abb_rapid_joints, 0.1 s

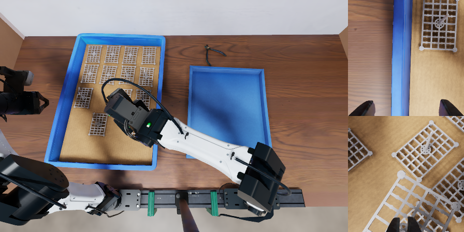R joints 61 113 94 -32 11 14, 285 190 187, 49 45 -75, 68 -73 0, 3. L joints 45 99 92 -67 19 42, 308 474 225, 43 -2 -90, -2 -100 2, 43. Camera 55 28 794, 34 0 -94, 0 -100 0
T_ROB_R: MoveAbsJ [61.3,112.6,94.2,-31.7,11.4,14.0], vmax, fine, tool0;
T_ROB_R: g_MoveTo 2.9;
T_ROB_L: MoveAbsJ [45.3,98.7,92.3,-66.7,18.5,41.9], vmax, fine, tool0;
T_ROB_L: g_MoveTo 43.4;

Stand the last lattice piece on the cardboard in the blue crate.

T_ROB_R: MoveAbsJ [67.6,127.4,115.2,-41.4,25.4,30.4], vmax, fine, tool0;
T_ROB_R: g_MoveTo 0.0;
T_ROB_L: g_MoveTo 44.4;
